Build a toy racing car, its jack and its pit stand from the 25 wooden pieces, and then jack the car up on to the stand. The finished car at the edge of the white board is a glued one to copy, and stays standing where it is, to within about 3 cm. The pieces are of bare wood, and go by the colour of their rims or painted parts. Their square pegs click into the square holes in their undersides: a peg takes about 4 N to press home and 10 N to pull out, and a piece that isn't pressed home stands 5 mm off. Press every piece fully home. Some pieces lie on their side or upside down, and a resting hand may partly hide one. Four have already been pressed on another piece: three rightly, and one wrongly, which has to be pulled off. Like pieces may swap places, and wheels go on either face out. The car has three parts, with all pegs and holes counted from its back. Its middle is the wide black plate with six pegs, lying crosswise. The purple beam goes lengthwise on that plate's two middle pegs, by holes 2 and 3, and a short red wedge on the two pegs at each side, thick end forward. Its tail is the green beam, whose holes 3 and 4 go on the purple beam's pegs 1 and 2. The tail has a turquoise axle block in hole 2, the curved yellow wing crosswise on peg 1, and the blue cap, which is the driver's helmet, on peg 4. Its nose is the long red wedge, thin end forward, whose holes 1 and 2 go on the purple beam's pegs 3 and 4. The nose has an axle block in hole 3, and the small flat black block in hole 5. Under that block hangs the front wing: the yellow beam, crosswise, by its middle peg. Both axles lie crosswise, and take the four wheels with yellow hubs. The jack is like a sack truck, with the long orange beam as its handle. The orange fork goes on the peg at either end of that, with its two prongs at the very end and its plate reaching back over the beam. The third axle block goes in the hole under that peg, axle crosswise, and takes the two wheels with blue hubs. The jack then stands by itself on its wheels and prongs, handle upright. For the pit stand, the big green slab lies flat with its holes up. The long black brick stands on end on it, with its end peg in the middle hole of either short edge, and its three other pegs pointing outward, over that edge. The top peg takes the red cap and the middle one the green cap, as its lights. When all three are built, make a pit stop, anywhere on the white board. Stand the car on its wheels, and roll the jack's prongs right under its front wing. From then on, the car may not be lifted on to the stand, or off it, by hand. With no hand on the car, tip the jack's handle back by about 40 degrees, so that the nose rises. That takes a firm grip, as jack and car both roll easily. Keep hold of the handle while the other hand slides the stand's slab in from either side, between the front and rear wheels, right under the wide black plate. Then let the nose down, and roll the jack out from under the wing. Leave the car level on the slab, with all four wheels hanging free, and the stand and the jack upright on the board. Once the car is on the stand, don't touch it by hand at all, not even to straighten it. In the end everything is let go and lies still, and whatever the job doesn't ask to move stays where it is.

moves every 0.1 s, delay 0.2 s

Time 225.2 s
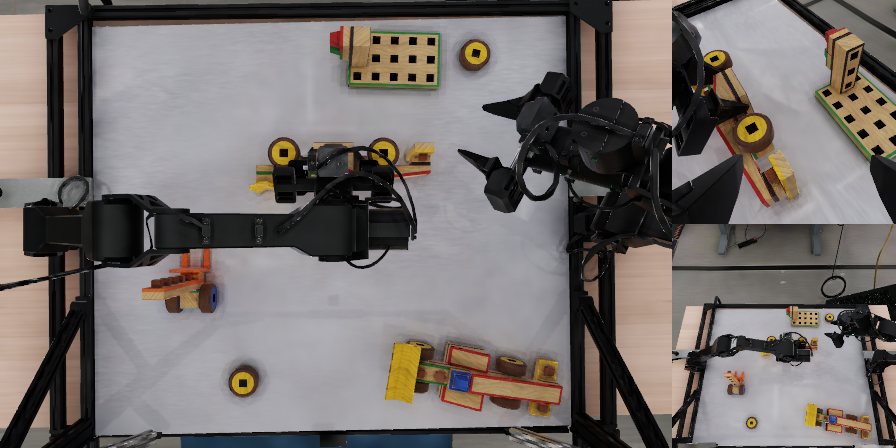C589 R545664285430563534551510586069 L499695282501571570400500501063

R509534547495515489500 L473479525480493501490
R513539546495514489500 L468486525477492501490
R518544543494514489500 L462496523474492501490
R521545540494514490500 L460501520472491500490
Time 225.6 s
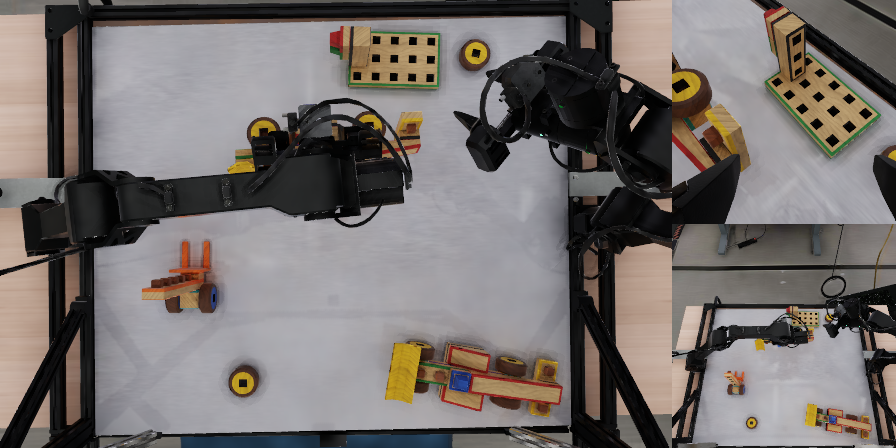C589 R549675303449575542568505573071 L489684291494587550400498491063

R524546537494513491500 L459505515471491498490
R525547534494512492500 L459509511469490496490
R520543527495510494500 L461512506468489494490
R515539521495508495500 L464514502468489492490
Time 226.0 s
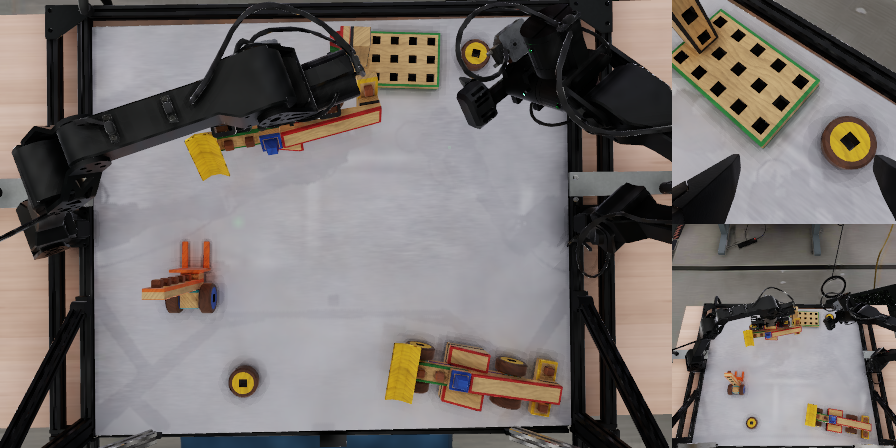C589 R558694318467584543580501560071 L472686299492599511402495480063

R507528514497504497500 L468516499470488489490
R503520510 L470518498471487488490
R500509505 L474524496472486486490
R500503502 L477529496474486485490
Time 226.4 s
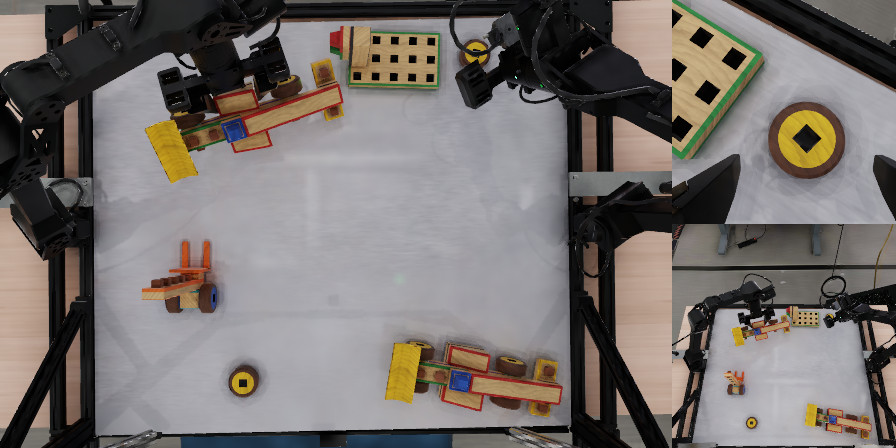C589 R562706324474587541584500554071 L459692299509595470407497464063

L484533495481489489490
L490535496488493492490
L496527497495497497490
L499518498
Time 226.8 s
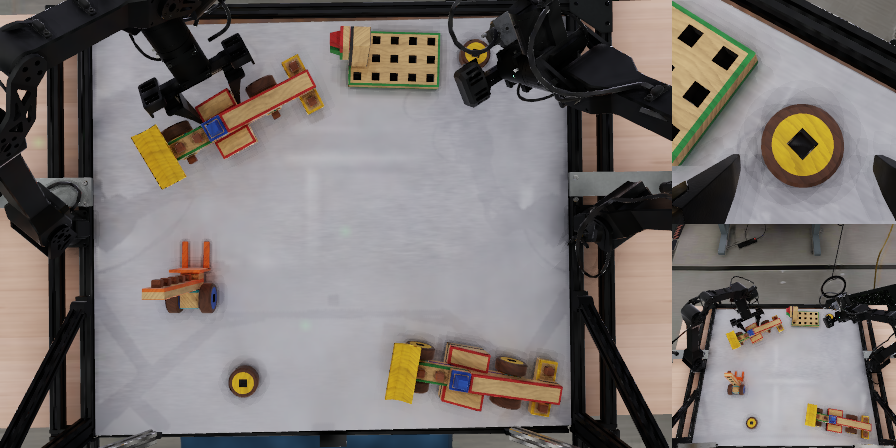C589 R562707325474587542584500554071 L451705298529581449413500451063

L501508499
L500503499
hold
L499502499
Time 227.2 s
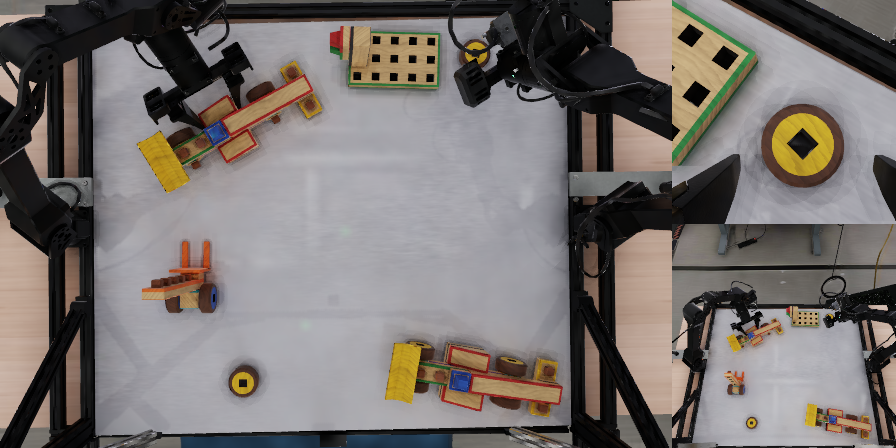C589 R562707325474587542584500554071 L451709297531580448414500450063

L499502499
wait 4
L500500500500500500515
L500499500500500500515
L498492505500500500514
L495484510
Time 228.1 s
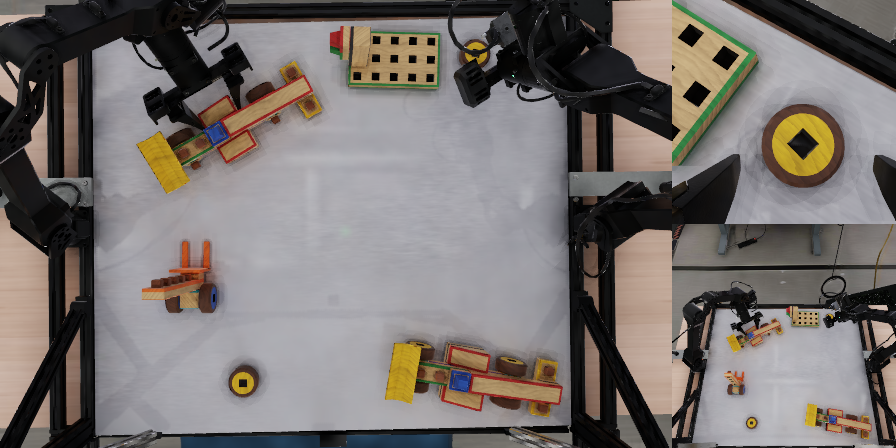C589 R562707325474587541584500554071 L451709297531580448414500450075

L493477515
L492474517
L486471512502500501500
L480470507503501502500
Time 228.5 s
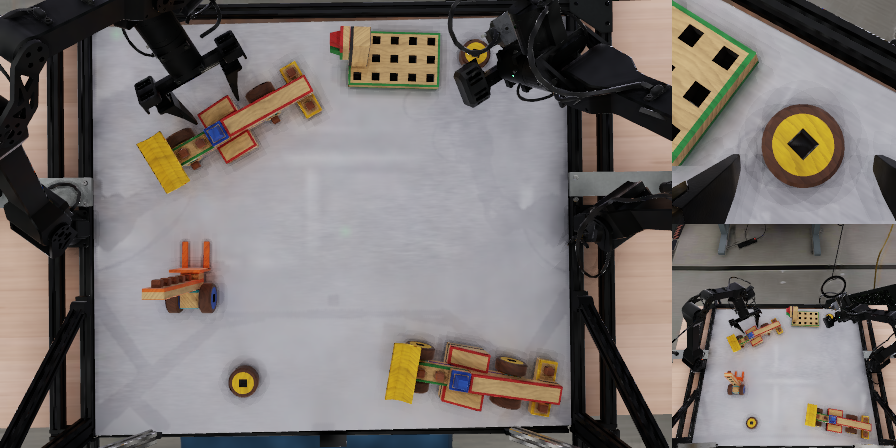C589 R562707325474587542584500554071 L448702302531580448413500450078

L492465497514502514500
L506461489524504526500
L524473479533501532500
L533487475537498531500
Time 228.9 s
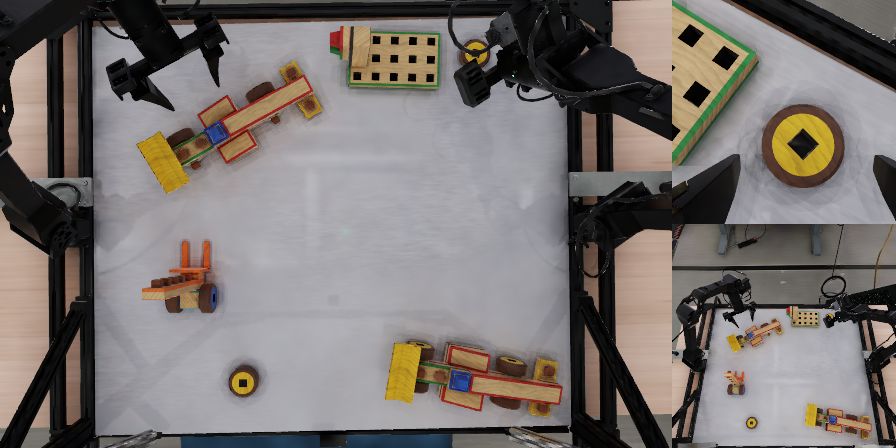C589 R562707325474587542584500554071 L446688302513592462413493452078

L538503466541497525500
L538510460544497520500
L527521458546500515500
L520527459546504512500
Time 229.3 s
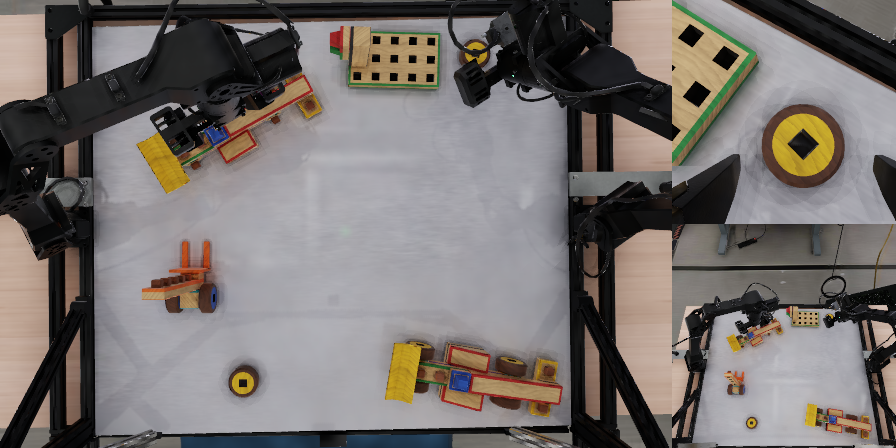C589 R562707325474587541584500554071 L461688288476596514418488444078

L505528475539508511500
L496527489532509511500
L490518504519506511500
L491511510509504509500
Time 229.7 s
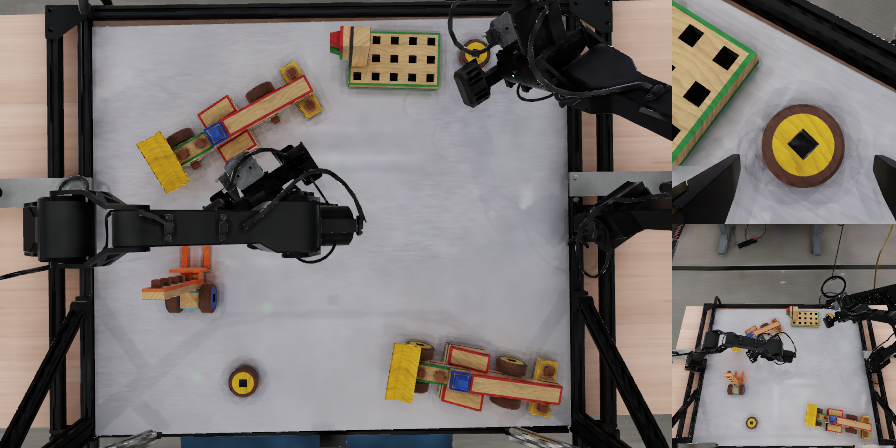C589 R562707325474587541584500554071 L464699277465569564414504449078

L494503509502501505500
L498500503
hold
hold
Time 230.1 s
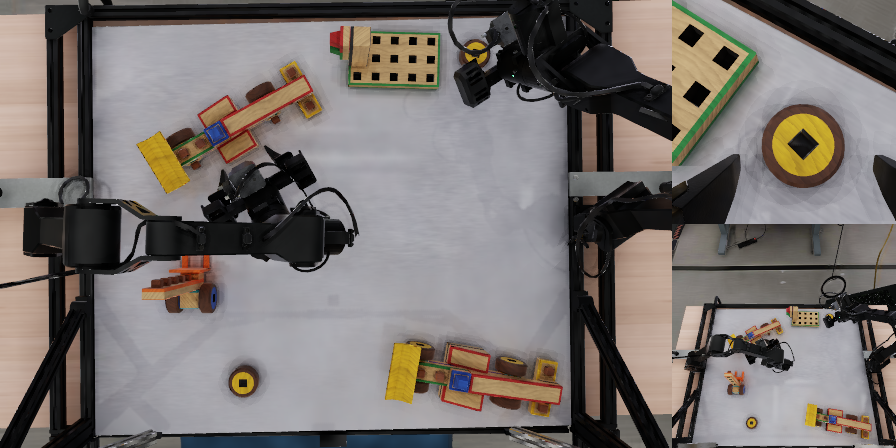C589 R562707325474587541584500554071 L462703279462560570412500452078

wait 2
R498507503 L496505506
R494515507 L493510512
R494517509 L489516518
R496514508 L489519521
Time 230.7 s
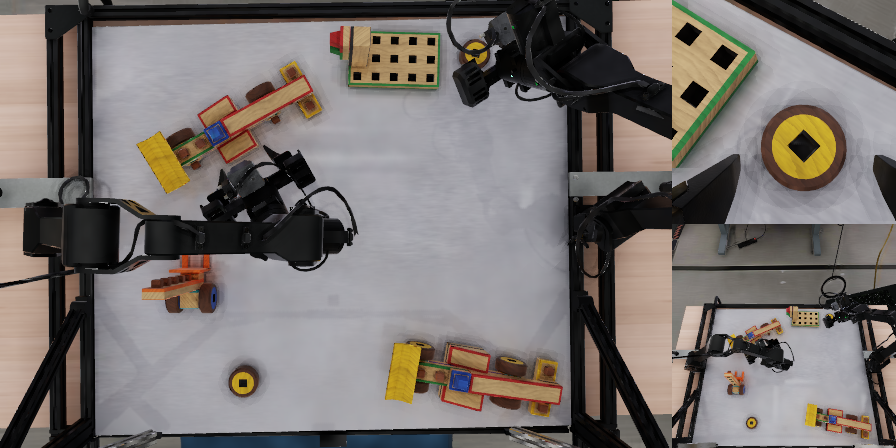C589 R561709326474587541584500554071 L460705281462561570413501451078

R498507505 L490515518
R499502502 L493511513
R499500500500501500460 L497505506500501500460
R500500500500501500460 L499501502500501500460
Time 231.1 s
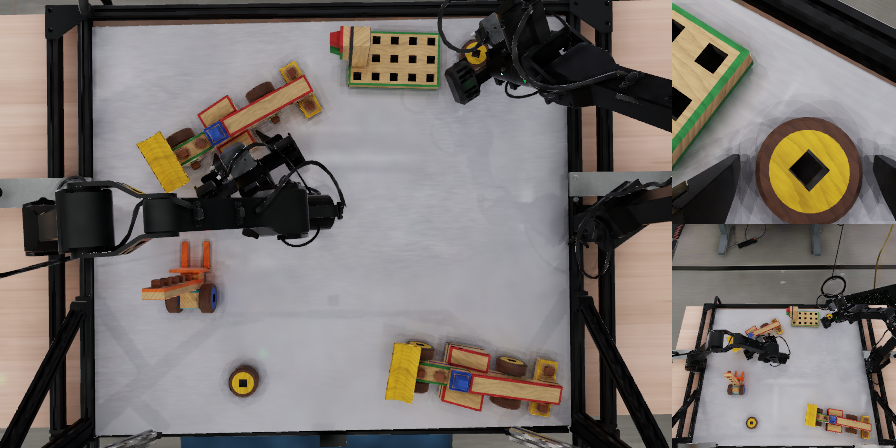C589 R560713328474587541584500554071 L456710288461561569413500451078

R500499500500500500460 L500500500500500501460
R500500500500500500460 L500500500500500500460
R500500501500500500460 L500499500500500500460
R500500501500500500460 L500499500501500500460
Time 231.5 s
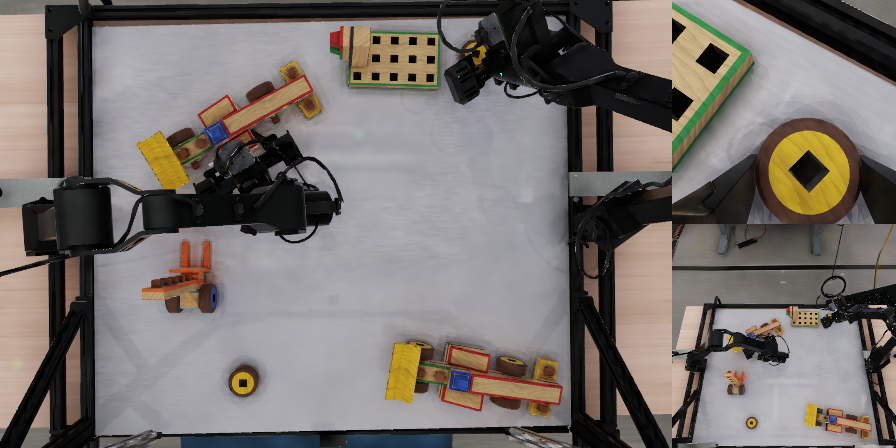C589 R560713327474587541584500554051 L456711288462561570413500451063

hold
hold
hold
hold
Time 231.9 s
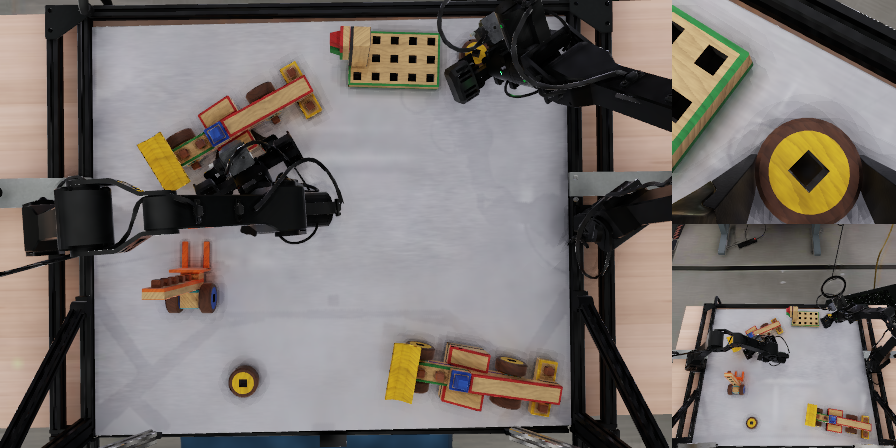C589 R560713328474587541584500554051 L456711288462561570413500451063

L501490500
L501480499499499499490
L508470493495495491490
L514465487492491485490
L520470480487488478490
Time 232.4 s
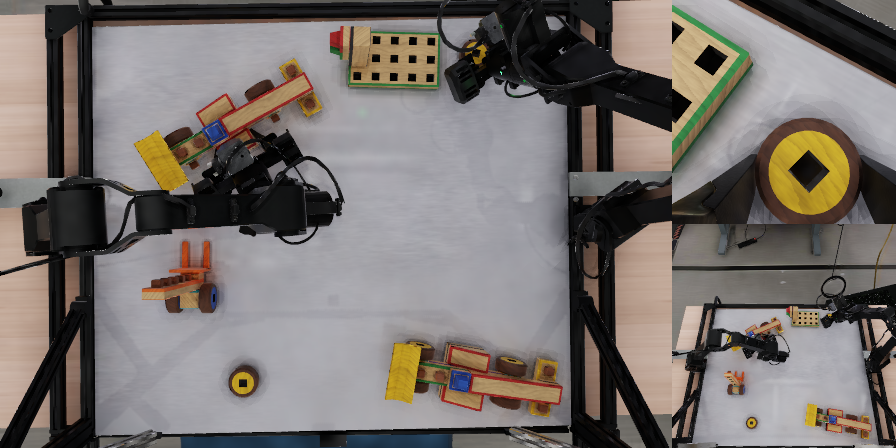C589 R560713328474587541584500554051 L457704287462563568414502450063

L522477476485487475490
L525484473482488474490
L528488472482488474490
L531490471481490474490
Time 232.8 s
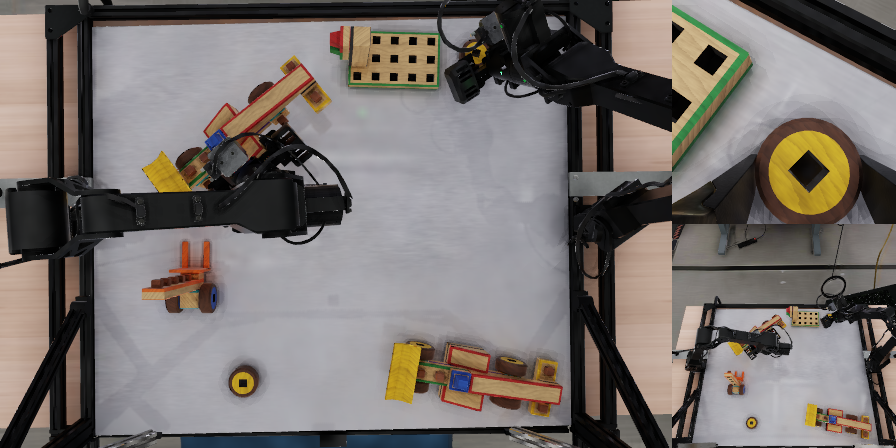C589 R560713328474587541584500554051 L466694278477585548427518434063

L533490470480491474490
L535491469479492475490
L536491468479494476490
L536491468478496477490
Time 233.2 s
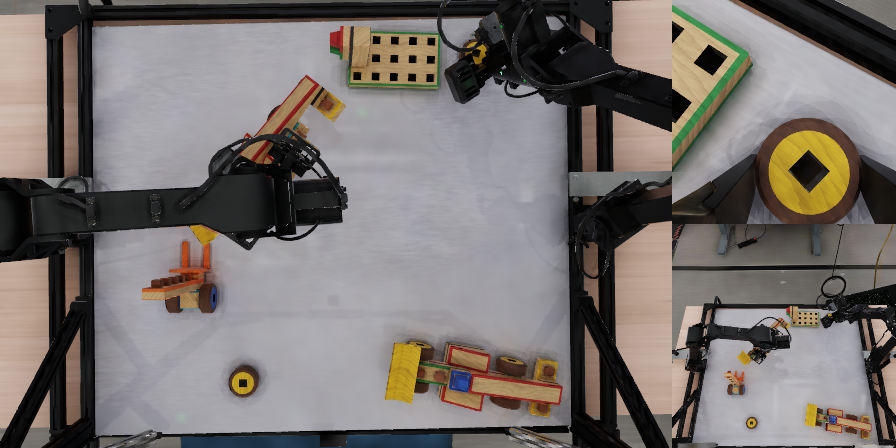C589 R560713328474587541584500554051 L479690267506597522443521420063

L536491467478497477490
L534492467477499477490
L534493466476501477490
L527500467477503478490
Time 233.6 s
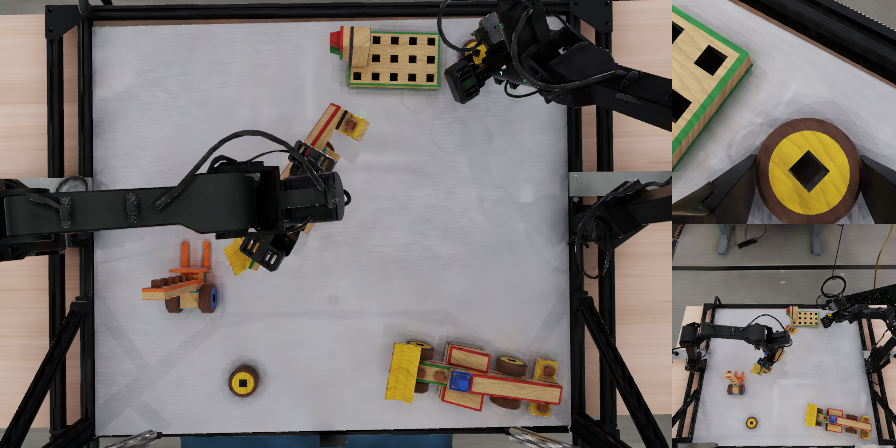C589 R560713328474587541584500554051 L493687255537593495454513412063

L521505469479505480490
L511516477485504486490
L505523485490503490490
L501523492495502495490
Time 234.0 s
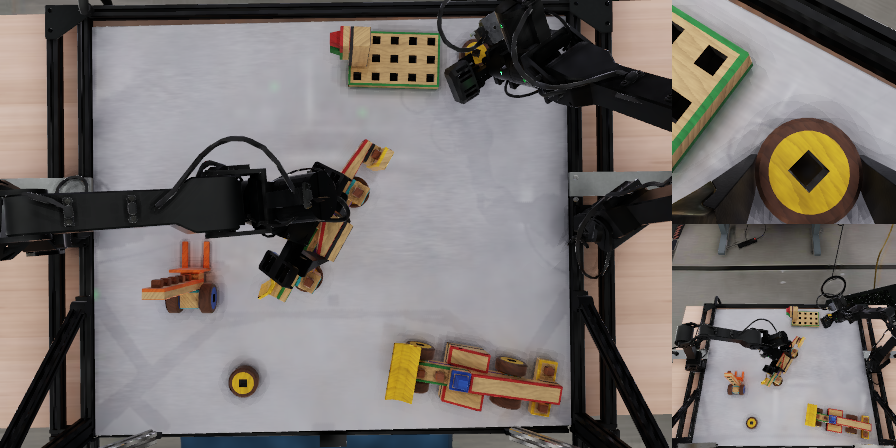C589 R560713328474587541584500554051 L502689243559574469451502413063

L501518498
L501507500
hold
hold
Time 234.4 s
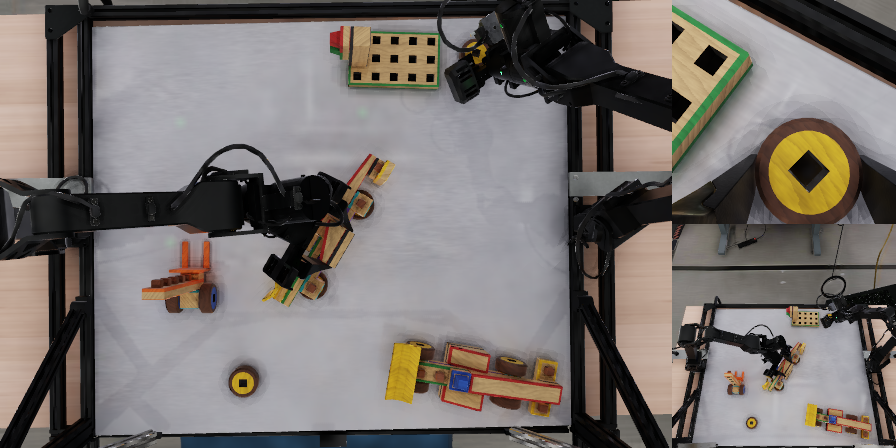C589 R560713328474587541584500554051 L502696242562571465450501413063

hold
R498490499 L500500499500500500515
R496479498500498500490 L501499499500500500515
R481468491500491500490 L494493504500500500514
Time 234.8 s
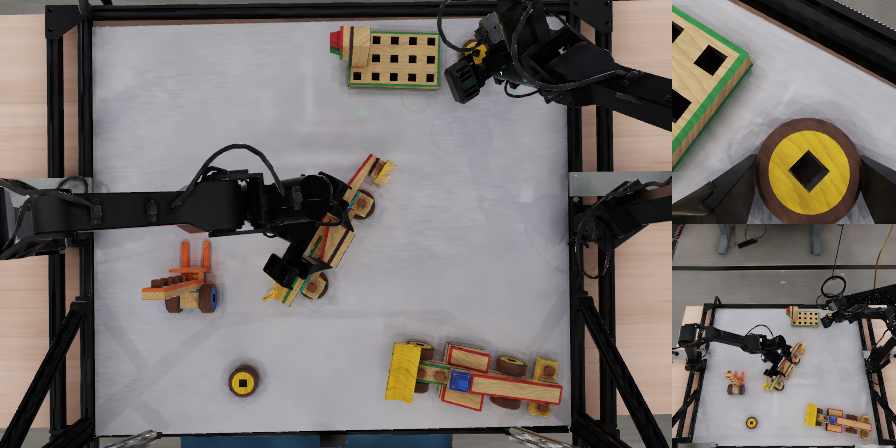C589 R560712328474587541584500554051 L502696242562570465450501413064

R465462483500483500490 L488486507
R453463472500477500490 L483481510
R450468466500475500490 L481479511
R450474460500473499490 L478474507504506498500
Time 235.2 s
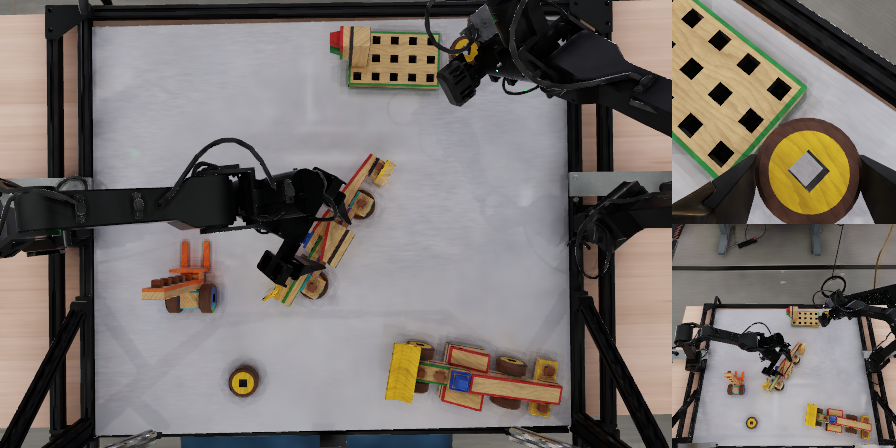C589 R548699322467588535572500569051 L499691245562570466451501413078

R451476455500472499490 L476471503509511496500
R455481450500472500490 L478474488517524491500
R458483448500473500490 L482479475524535488500
R462488444500473500490 L483486468527540486494
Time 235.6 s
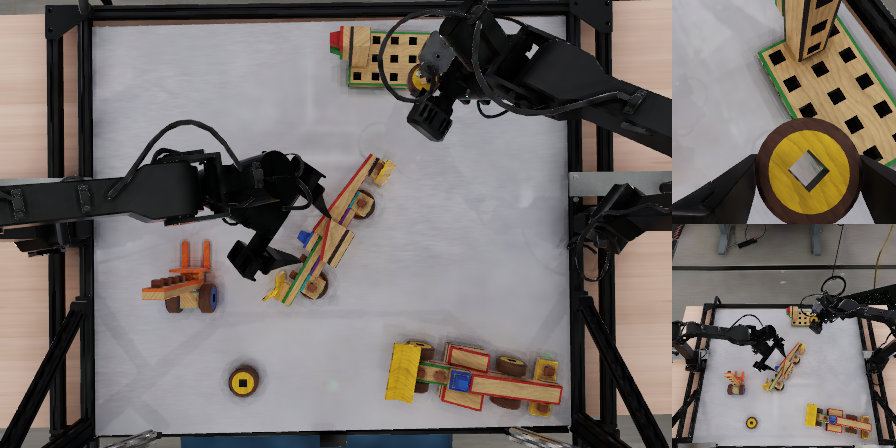C589 R529689304456588520541500591051 L490681245560571464438514423078

R465490441501472500490 L484490467526540485494
R469496438501472500490 L485496468525540484500
R472499437500472501490 L486498468524540484500
R479507444500476501490 L485501469524541484500
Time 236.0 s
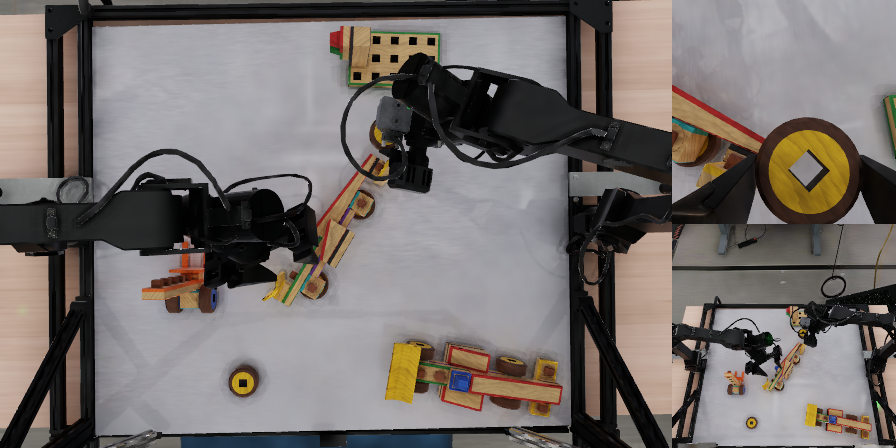C589 R516685280452588502503499600051 L484677232552575459415548480072

R484513452500480501490 L484503469523541483500
R492517471500488500490 L483505470522541482500
R497517486500494500490 L483507470521541483500
R500510495 L483509470521542483500
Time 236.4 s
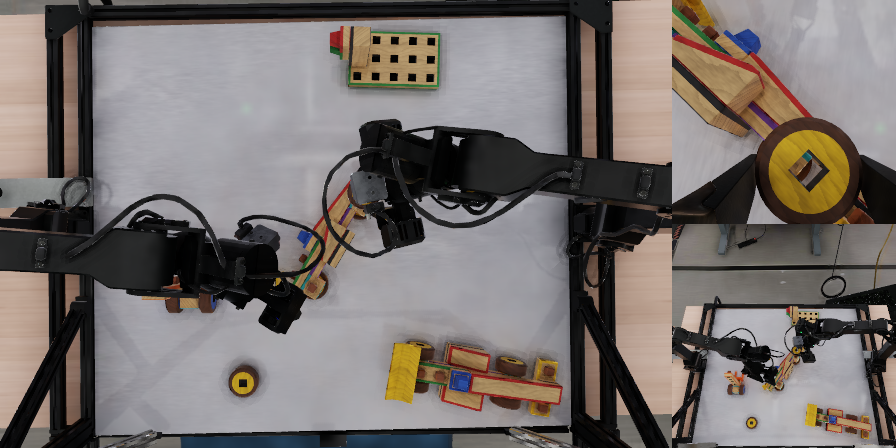C589 R510690260452587488475500597051 L478678219544578455435562544072

R500504498 L482511471520542482500
L481514472519542482500
L481516473519543482500
L481518474518543482500
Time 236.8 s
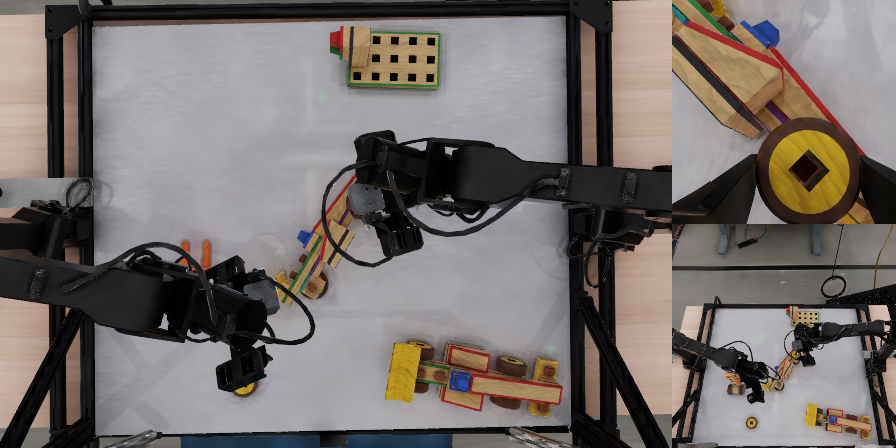C589 R510692260453587487474500597051 L471682208536581454489553584072

L480521474517543482500
L480525474516543482500
L480528474516543482500
L482531476514538484500
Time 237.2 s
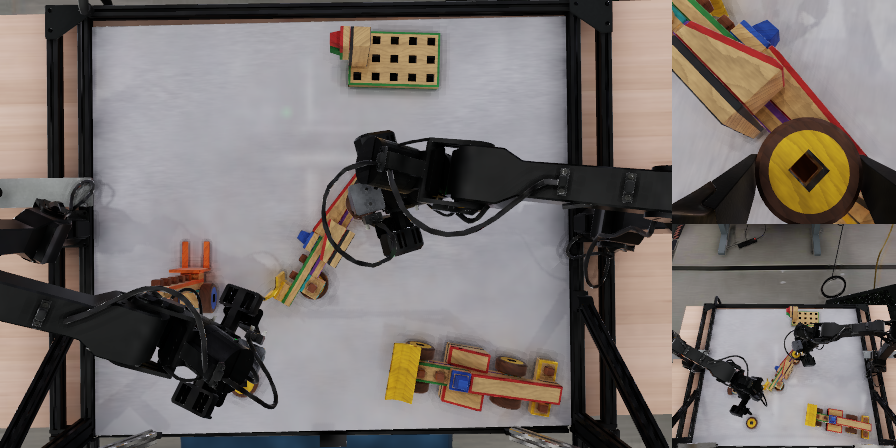C589 R510692260453587487474500597051 L464690197529584455552526581072

L485534478511533486500
L492528484506520492500
L497521489503509496500
L500510496
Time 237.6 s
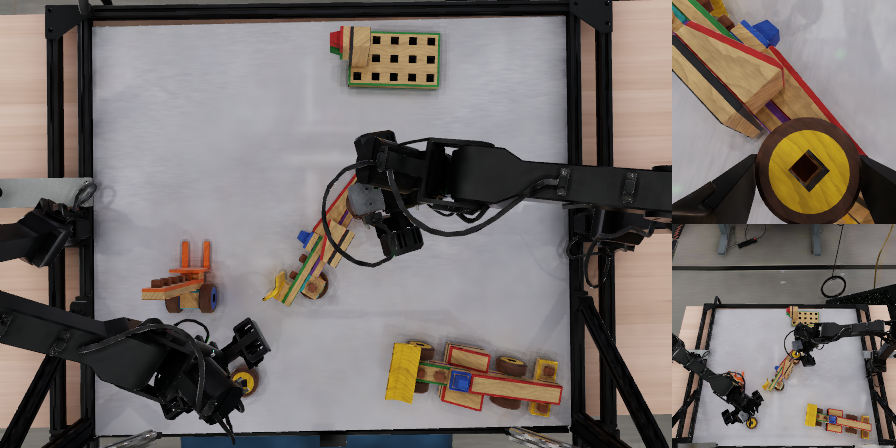C589 R510692260453587487474500597051 L459702188524587456586502550072

L500503499
hold
hold
hold
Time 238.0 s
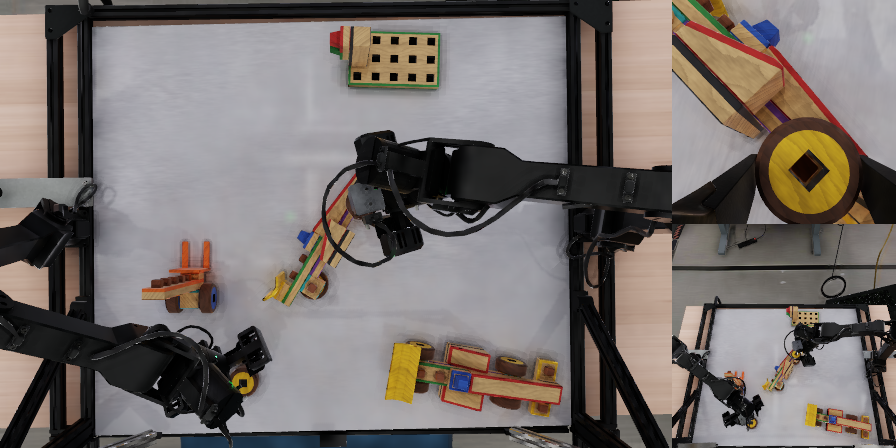C589 R510692260453587487474500597051 L459705187525587457587500550072

R500502500 L501508496
R500504500 L504515492
R501505500 L505517492
R500503500 L505515493
R500504499 L503508496500500500460
R500505500 L501502498500500500460
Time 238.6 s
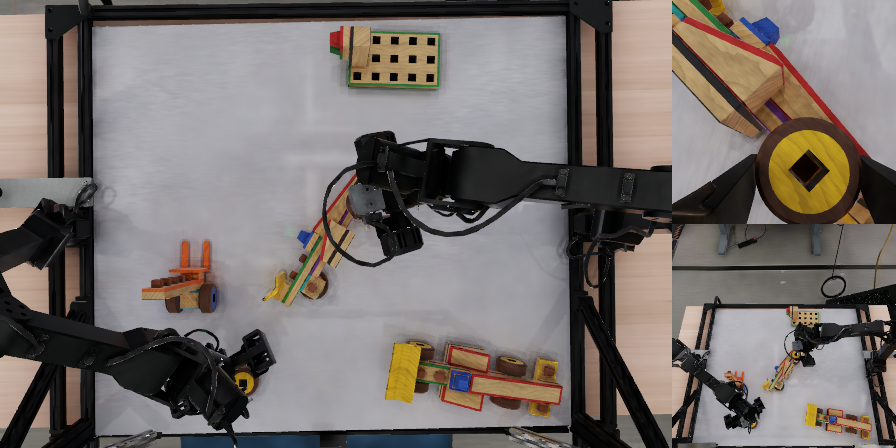C589 R510693260452587487474500597051 L460710184524587457587501549072

R500505500 L500499499500500500460
R500504500 L501499500500500500460
R500506499 L500500500500500500460
R501509500 L500500500500500500460
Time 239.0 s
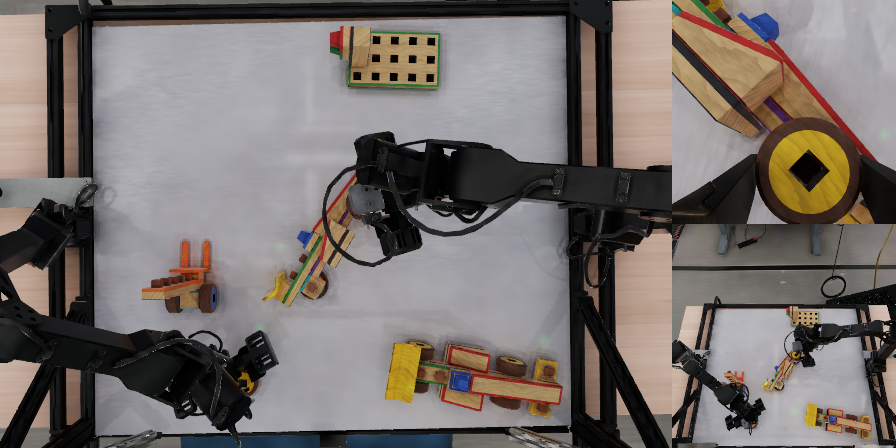C589 R510695260452587487474500597051 L460711183524587457587501549051

R502510500501500498490
R502512500501500496490
R501508500500500500490
R502505500499500504490
